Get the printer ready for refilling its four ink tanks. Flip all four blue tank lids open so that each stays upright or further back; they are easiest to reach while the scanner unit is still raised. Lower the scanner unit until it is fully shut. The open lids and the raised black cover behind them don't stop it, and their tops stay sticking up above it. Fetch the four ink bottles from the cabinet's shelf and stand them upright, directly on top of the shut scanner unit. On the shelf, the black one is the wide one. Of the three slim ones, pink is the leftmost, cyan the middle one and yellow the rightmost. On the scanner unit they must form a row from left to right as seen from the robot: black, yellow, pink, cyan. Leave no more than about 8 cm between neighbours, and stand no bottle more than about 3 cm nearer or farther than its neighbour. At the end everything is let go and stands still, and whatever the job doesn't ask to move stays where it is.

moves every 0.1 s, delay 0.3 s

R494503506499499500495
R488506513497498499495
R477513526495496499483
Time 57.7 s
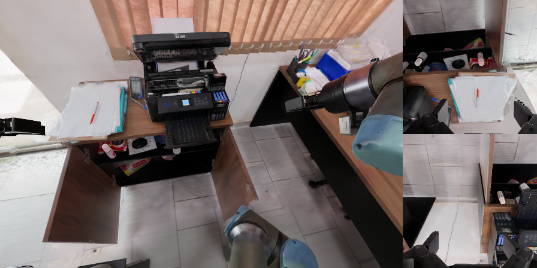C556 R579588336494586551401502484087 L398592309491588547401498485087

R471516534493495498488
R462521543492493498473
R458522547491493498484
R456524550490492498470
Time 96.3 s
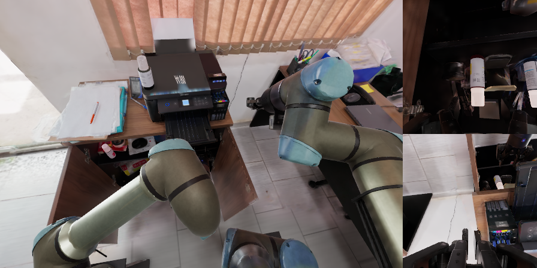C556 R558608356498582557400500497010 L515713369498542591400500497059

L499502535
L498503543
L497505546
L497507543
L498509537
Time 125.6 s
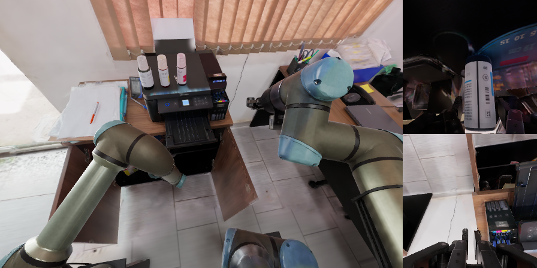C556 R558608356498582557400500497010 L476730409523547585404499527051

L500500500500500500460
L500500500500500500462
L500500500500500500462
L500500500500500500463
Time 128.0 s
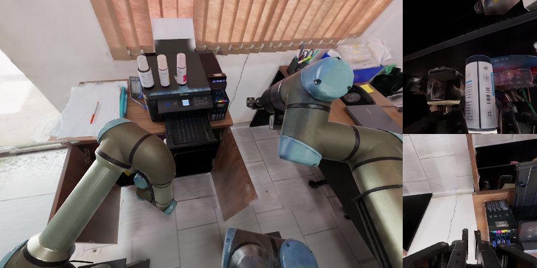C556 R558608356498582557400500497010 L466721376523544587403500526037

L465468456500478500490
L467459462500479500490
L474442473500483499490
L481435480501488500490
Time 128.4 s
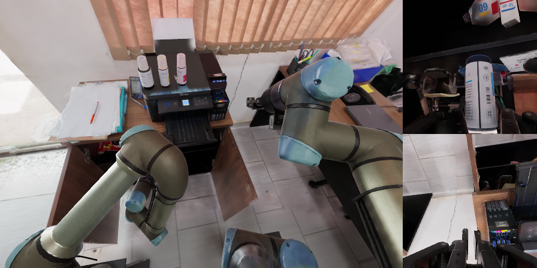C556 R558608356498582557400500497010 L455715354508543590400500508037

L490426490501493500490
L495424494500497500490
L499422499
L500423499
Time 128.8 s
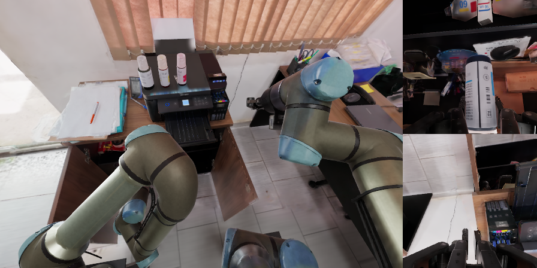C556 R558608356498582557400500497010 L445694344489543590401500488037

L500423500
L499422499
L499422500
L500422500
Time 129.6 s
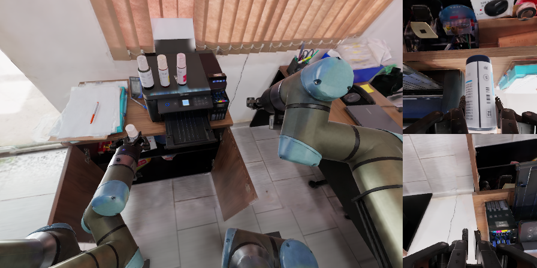C556 R558608356498582557400500497010 L445638343488543590401500487037

L551448519
L558457521
L566472525
L568479526
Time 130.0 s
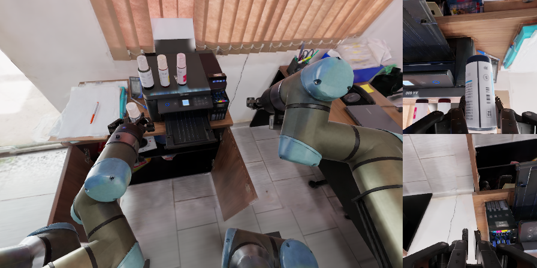C556 R558608356498582557400500497010 L454613347488543590401500487037

L571485526
L571485526
L568487529
L564488533
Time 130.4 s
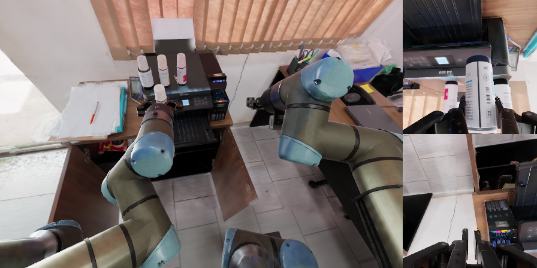C556 R558608356498582557400500497010 L478603356488543590401500487037

L549492542
L536494550
L514500563
L503502570
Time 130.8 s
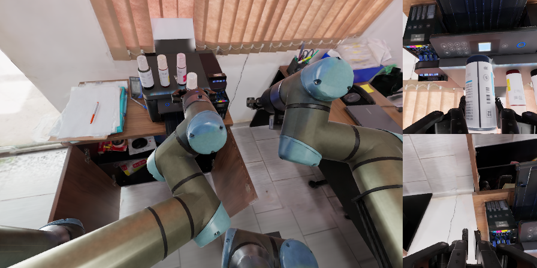C556 R558608356498582557400500497010 L502598367488543590401500487037

L493505568
L492505562
L493510545
L495515533
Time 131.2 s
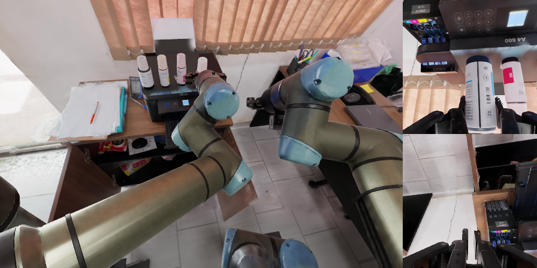C556 R558608356498582557400500497010 L508598389488543590401500487037

L498518515
L499517508
L500510501
L500505501
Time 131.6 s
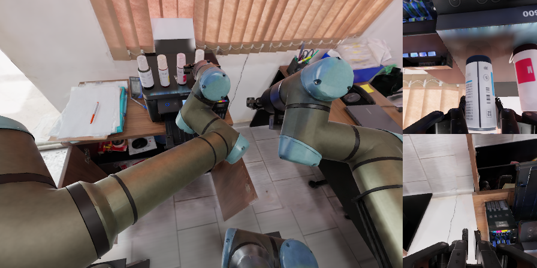C556 R558608356498582557400500497010 L506602405488543590401500487037

L499501500
hold
L499501500500500500521
L500500500500499500521
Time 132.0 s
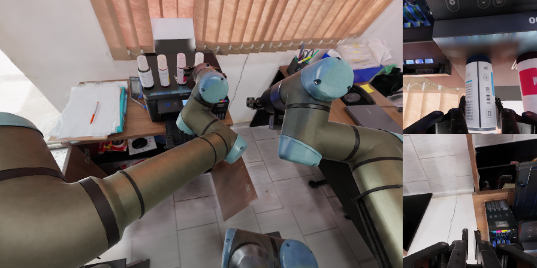C556 R558608356498582557400500497010 L506605406488543590401500487037

L500500500500500500521
L500500500500500500516
hold
hold
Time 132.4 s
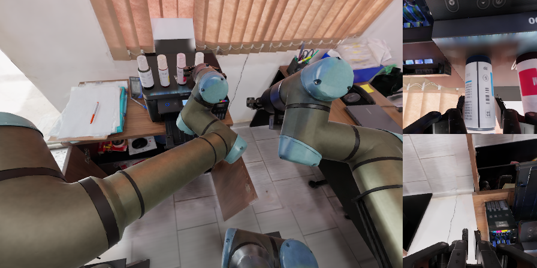C556 R558608356498582557400500497010 L505605406488543590401500486048

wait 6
L501499492
L502499485
L504495470
L506493462
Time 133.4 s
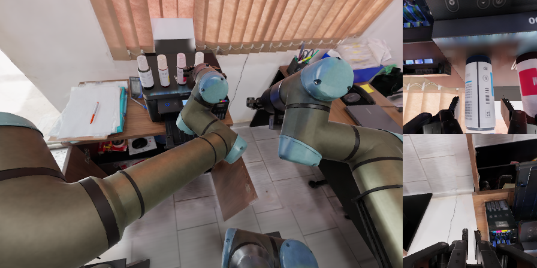C556 R558608356498582557400500497010 L505605406488543590401500487058

L508488450
L508485446
L507484449
L506486457
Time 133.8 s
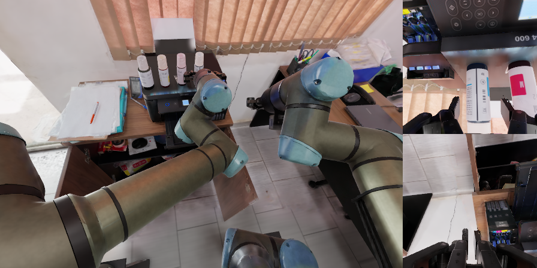C556 R558608356498582557400500497010 L507604395488543590401500487058

L505490470
L504492478
L502496490
L501498495
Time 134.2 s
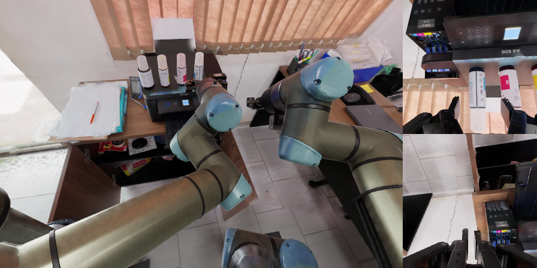C556 R558608356498582557400500497010 L509599378488543590401500487058

hold
hold
hold
hold
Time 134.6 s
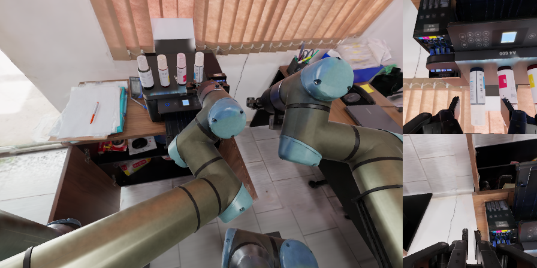C556 R558608356498582557400500497010 L510598374488543590401500487058

hold
hold
hold
hold
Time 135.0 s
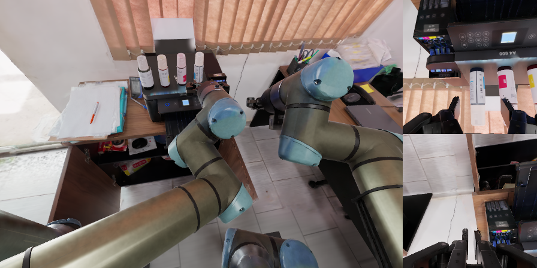C556 R558608356498582557400500497010 L510598374488543590401500487058

hold
hold
hold
hold
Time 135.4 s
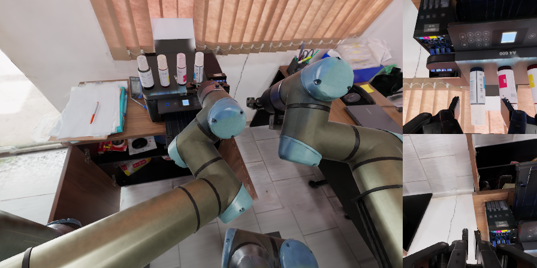C556 R558608356498582557400500497010 L510598374488543590401500487058

hold
hold
hold
hold
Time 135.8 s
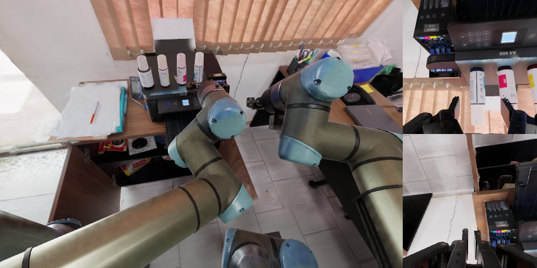C556 R558608356498582557400500497010 L510598374488543590401500487058

done
